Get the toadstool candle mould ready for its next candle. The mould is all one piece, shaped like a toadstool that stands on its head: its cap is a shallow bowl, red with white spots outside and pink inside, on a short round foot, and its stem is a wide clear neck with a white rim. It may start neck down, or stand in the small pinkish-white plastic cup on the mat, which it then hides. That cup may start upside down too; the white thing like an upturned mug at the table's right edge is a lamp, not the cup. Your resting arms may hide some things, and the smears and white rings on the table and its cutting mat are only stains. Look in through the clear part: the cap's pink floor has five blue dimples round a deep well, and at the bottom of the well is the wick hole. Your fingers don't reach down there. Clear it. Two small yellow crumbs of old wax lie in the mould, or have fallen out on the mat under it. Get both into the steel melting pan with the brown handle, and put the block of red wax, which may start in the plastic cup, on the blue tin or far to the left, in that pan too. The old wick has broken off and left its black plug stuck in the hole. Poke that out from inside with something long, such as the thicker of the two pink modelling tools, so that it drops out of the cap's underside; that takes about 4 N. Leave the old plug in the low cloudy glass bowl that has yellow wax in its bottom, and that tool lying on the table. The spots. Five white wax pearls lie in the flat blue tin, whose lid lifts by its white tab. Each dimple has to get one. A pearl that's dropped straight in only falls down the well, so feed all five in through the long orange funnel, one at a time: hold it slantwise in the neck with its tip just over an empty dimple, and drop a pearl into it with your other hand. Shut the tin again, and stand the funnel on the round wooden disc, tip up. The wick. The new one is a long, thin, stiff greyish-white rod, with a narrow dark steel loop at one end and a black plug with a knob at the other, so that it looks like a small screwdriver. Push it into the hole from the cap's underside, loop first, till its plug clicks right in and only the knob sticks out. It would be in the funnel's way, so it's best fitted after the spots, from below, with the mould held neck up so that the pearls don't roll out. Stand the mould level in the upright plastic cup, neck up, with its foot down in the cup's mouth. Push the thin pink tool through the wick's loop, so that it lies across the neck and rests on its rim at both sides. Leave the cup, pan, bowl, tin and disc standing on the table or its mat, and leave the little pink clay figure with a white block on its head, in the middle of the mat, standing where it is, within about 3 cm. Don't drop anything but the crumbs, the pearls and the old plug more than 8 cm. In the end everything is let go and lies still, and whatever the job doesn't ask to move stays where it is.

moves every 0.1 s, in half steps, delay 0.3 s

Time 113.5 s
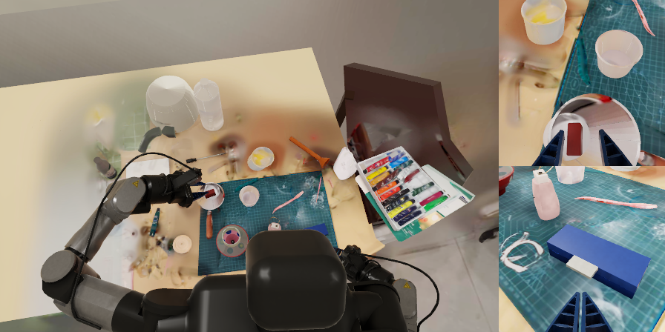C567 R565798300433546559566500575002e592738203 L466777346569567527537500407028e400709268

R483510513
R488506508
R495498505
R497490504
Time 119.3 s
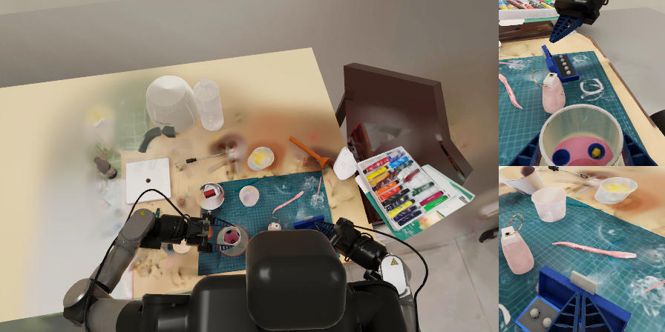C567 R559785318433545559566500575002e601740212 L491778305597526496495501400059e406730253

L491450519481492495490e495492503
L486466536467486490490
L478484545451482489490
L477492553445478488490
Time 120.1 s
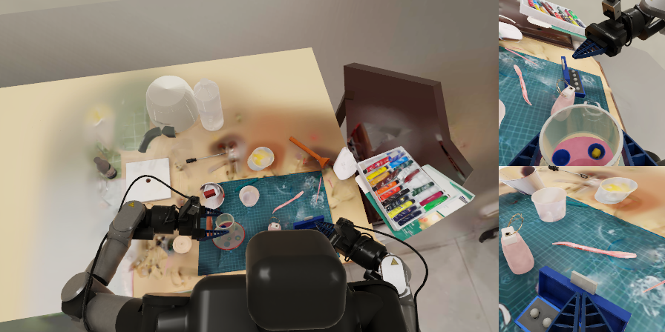C567 R559785318433545559567500575002e601740212 L486769314599517502509459409059e405728257

L475494552446480486490
L477494553446478486490
L477494553446478486490
L477494551446480486490
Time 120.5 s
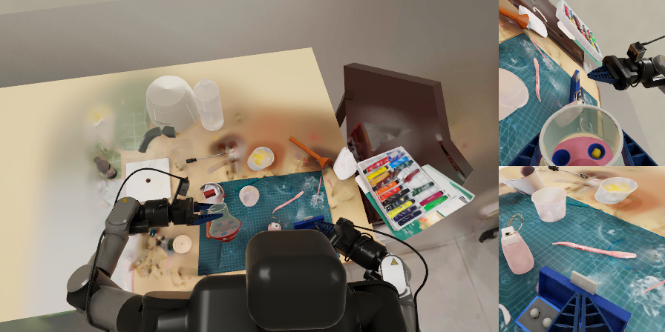C567 R559785318433545559566500575002e601740212 L480769325599512513517424437059e407728262

L478492547446480486490
L486490532444486482490
L491490519443490476490
L498488510442494472490
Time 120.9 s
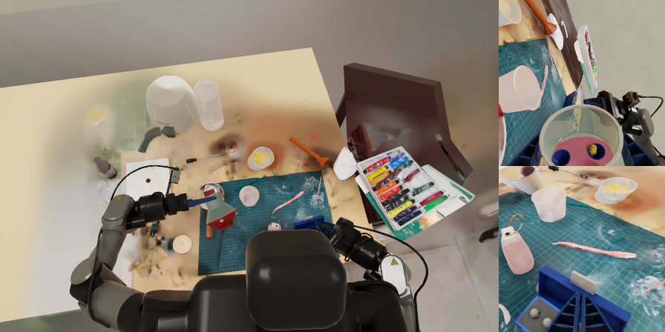C567 R559785318433545559566500575002e601740212 L475768336597510524515404478059e409728266

L501486506442496470490
L501486506444496470490
L499488506444494470490
L499488506444494470490
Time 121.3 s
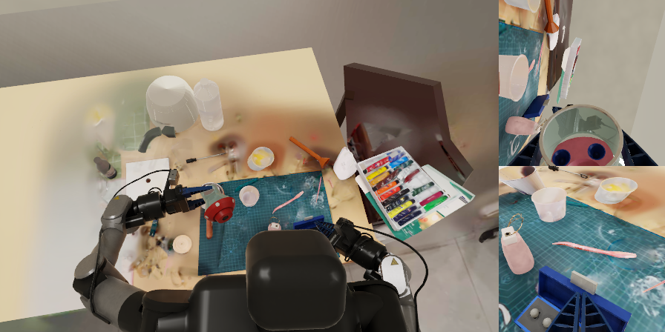C567 R559785318433545559566500575002e601740212 L474767339596504528498403523059e410728268

L497490504446496470490
L499492504454496476490
L497494504457496478490
L497492504459498477490e500508488
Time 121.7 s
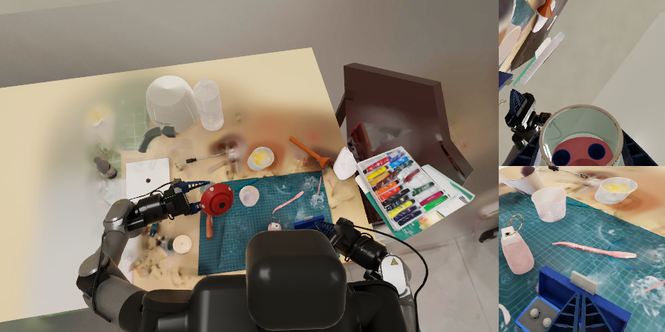C567 R559785318433545559566500575002e601740212 L473764340595495532476424561059e411730268

L497492506461498479490e500508488
L497492508463496479490
L497492508463496479490
L497494506463496479490
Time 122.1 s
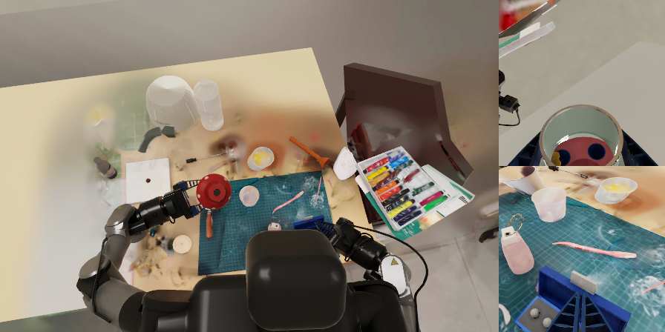C567 R559785318433545559566500575002e601740212 L473764341593491536464454581059e411731266

L497494504465498480490
L498494502474498485490
L498494502483498491490
L498496500493500495490
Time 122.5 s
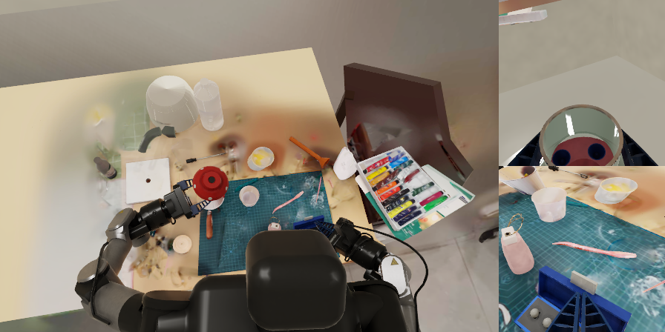C567 R559785318433545559566500575002e601740212 L472763343590489542457484589059e410731264

hold
L500496502
L502494502
L502494502
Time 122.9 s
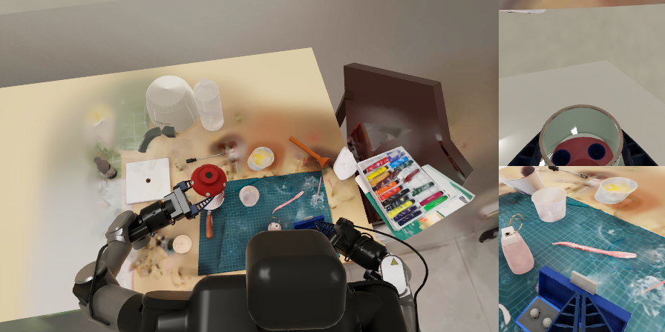C567 R559785318433545559566500575002e601740212 L472764343589489544455496589059e409731263

L500494502
L500494502
L500494502
R496492501499496496506 L502494500511502504490
R493486503499494492506 L502496498521502510490
R484470507501486484511 L502498498539502519490
R478462508500482480509 L501500496554504526490
R471452515501476474512 L502500498558506528490
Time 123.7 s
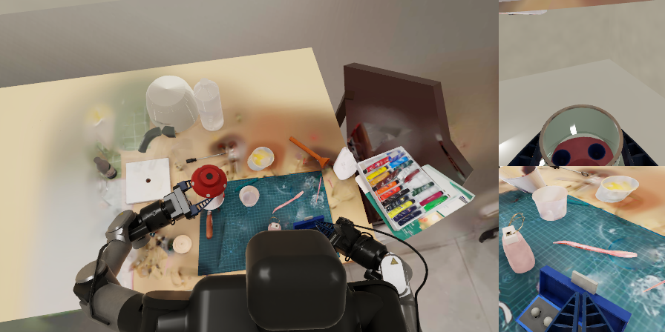C567 R559785318433547558566500576003e603739213 L472763343590489543456491589059e410731263

R469452515499470469508 L502500498560506529490
R466454518502468466505 L502498498562504529490
R468462521502470466500 L503498496562504529490
R464468520502470468500 L504496499562506529490
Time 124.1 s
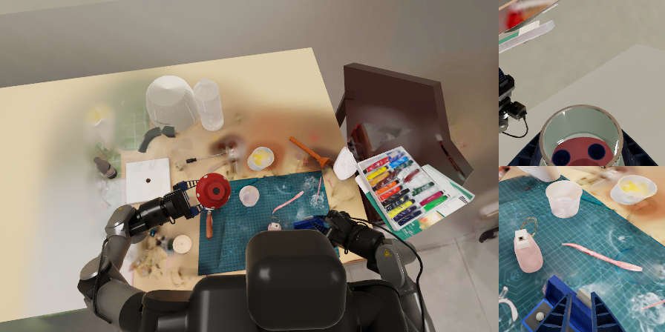C567 R555778320435559547554492584018e611737222 L473765341593492535466449579059e412732266

R466474520502470468500 L506494501560506529490
R466482520502468468500 L519486518558504530490
R468488521502468468500e515448635 L533480532558502530490
R468496523502470468500e505442631 L545470546556502530490
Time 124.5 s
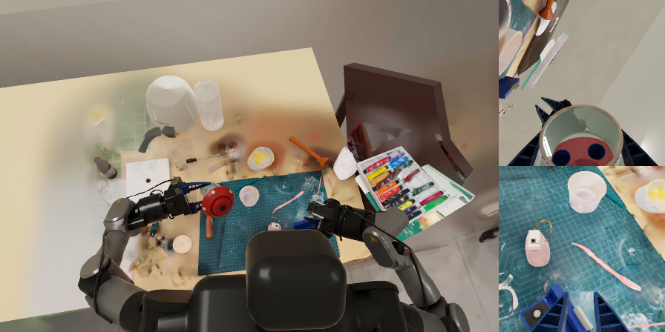C567 R549772322443575533531483593021e620734245 L474765340596499529485413546059e412731268

R472504521500470465500 L550472553553502532490
R470510521500472467500 L551472556553502532490e509498520
R464514520499472469500e451464603 L551476554553502532490e513502519
R464522518500470467500e451444603 L555478556556502530490
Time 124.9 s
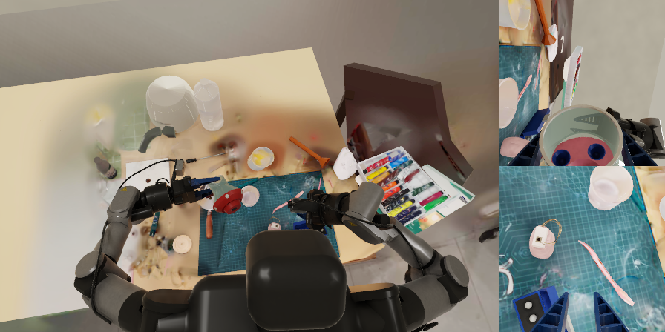C567 R543771325457588520505480598021e620727270 L481763347595510529509401506059e411728270

R470528521500470465500 L555482556554502530490
R470536519500470467500 L555488554554502530490
R466542518500470467500 L556492552553502532490
R470550519500472467500e414464564 L556496552551502531490
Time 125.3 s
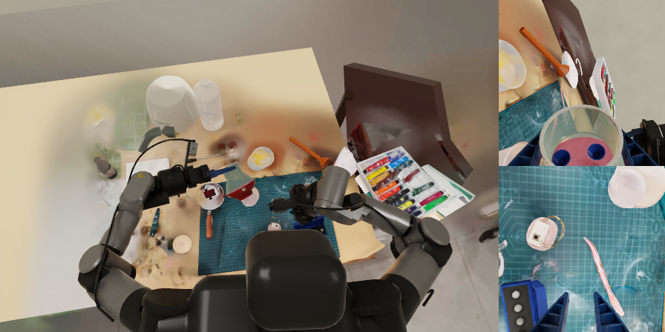C567 R537776328476596512480483597021e610719291 L491760359591521535533411468059e413727275

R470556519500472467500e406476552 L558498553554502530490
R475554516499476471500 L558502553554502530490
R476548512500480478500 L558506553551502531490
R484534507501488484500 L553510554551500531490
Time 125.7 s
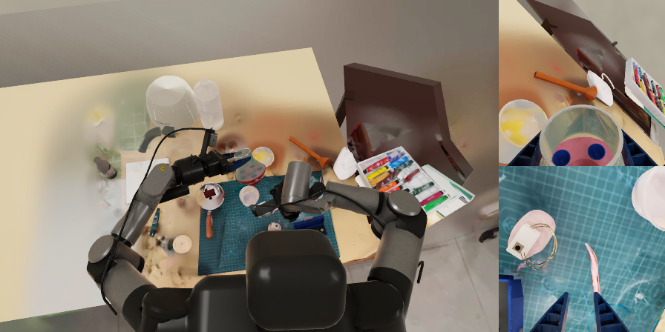C567 R531786331497600508457492590021e595713304 L502760371586527544551442437059e419728281

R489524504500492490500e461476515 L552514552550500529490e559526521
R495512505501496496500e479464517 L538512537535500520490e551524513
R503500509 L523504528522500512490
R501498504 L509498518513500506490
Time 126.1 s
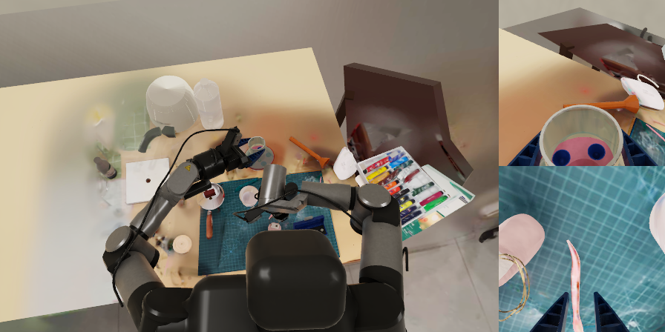C567 R527795333510599507446500584021e581713309 L513763382579528554559484421059e427730287

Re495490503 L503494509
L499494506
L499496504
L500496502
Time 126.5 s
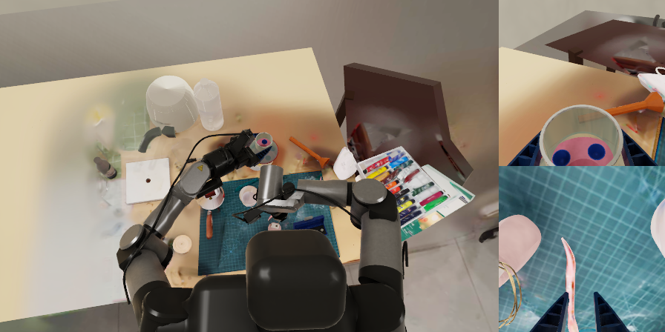C567 R527796334511599508445500583021e579709311 L518765386577527557559500420059e434733288

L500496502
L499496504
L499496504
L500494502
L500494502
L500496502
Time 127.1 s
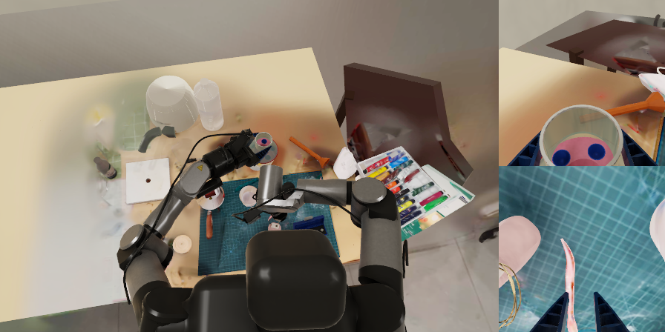C567 R527796334512599508445500583021e579708311 L518765386577527558560501420059e434733288

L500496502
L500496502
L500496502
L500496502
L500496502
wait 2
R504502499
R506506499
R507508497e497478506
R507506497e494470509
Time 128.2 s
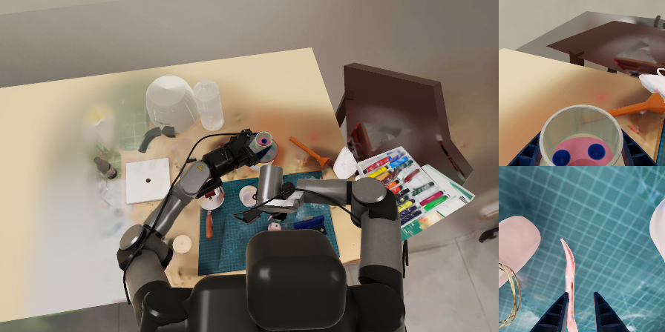C567 R527796334511599508445500583021e579708311 L518765386577526558560501420059e434733288

R510502504
R508504501
R507506497498498498500
R507508497e493476507
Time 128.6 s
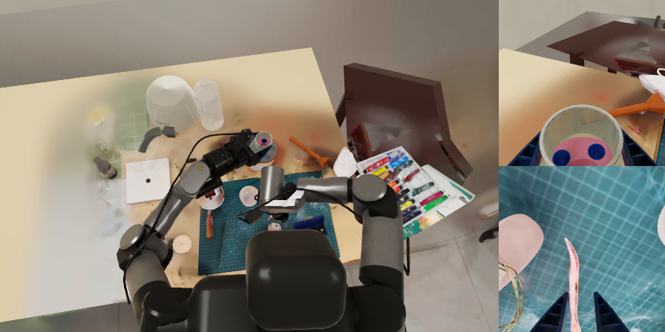C567 R529797333511599508445500584021e579705312 L518765386577526558560501420059e434733288

R507508497e493472507
R510504504
R506506499
R507506497
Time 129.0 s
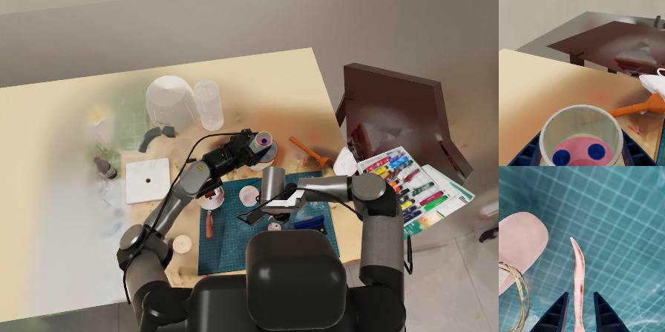C567 R530798333512599507445501583021e579703312 L518765386577526558560501420059e434733288

R504508499e500488502
R502510498e495488503
R504508503502498500500
R500508500
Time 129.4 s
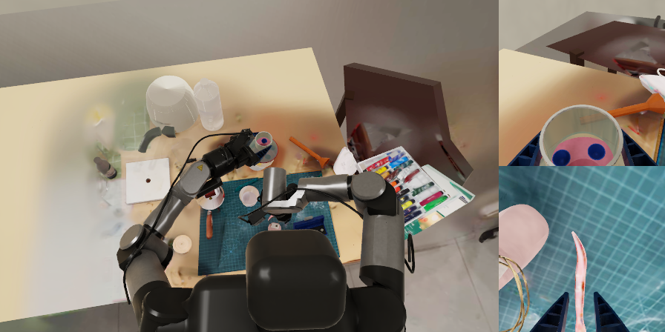C567 R531799333512599507445501583021e579701313 L518765386577526558560501420059e434733288

R500510498
R500510500
R500510500
R500510500
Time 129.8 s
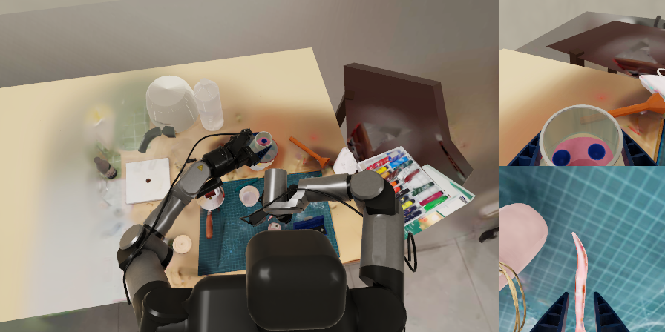C567 R532801333512599508444500583021e578700313 L518765386577526558560501420059e434733288

R500512498
R500510498
R498510498e492500501
R500500500
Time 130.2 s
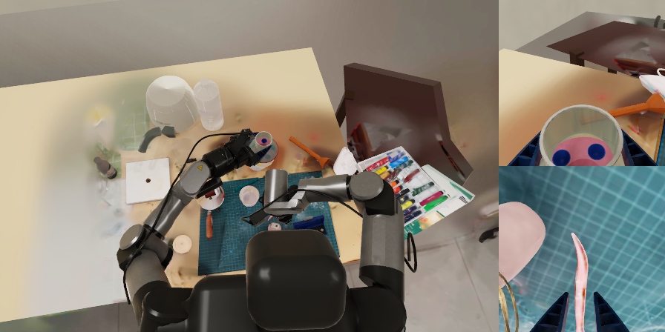C567 R532803333512599508445500583021e578701313 L518765386577526558560501420059e434733288

hold
hold
hold
R500500498500500500478
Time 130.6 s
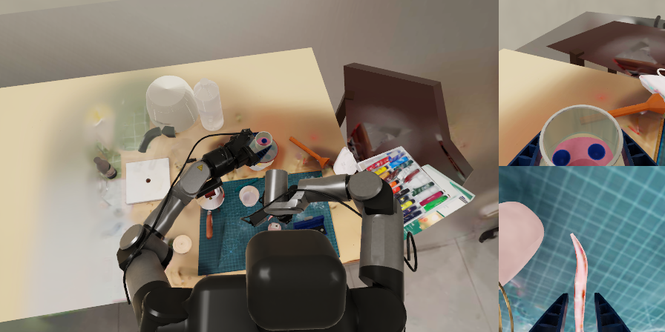C567 R532803334512599508444500583022e578701313 L518765386577526558560501420059e434733288

R500500498500500500478
R498500500500500500490
R498500502500500500490
R500500500500500500490
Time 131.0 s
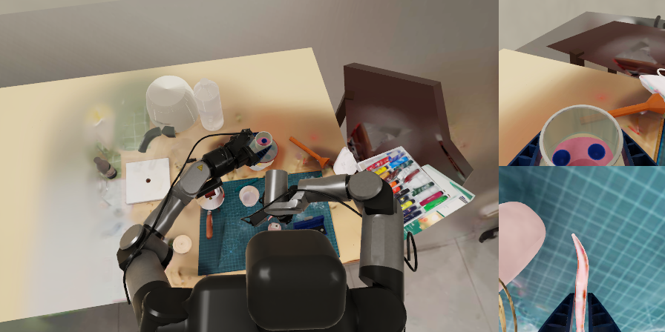C567 R532803333512599508444500583011e578700313 L518765386577526558560501420059e434733288

R498500500
hold
R499498506
R500498512
R502496525
R502496533
R501498539
R502500537
